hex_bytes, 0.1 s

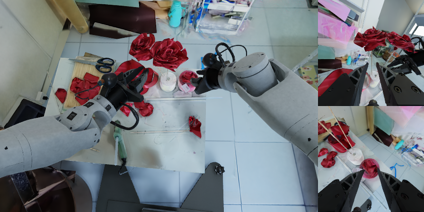R 132 646 328, -40 81 42, 73 0 69, 41. L -47 572 312, 59 21 78, 79 -34 -51, 28. Camera 734, 1 95 32, 100 -1 0

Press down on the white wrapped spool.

7FC7FE7E88008008007C0800800800800800800A8C
